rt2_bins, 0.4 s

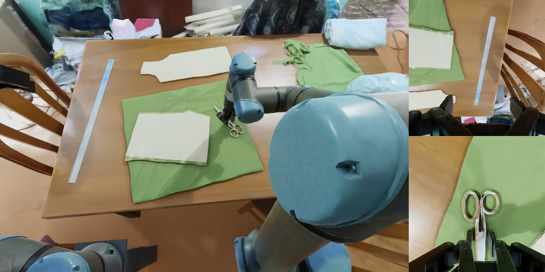R 499 -170 26, 1 0 -100, -51 86 0, 28. L 377 370 402, 46 1 -89, -2 100 0, 88. Camera 63 -6 749, 45 -7 -89, -8 -100 3

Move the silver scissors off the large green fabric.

0 128 128 125 128 128 128 182 128 128 128 128 128 128 0
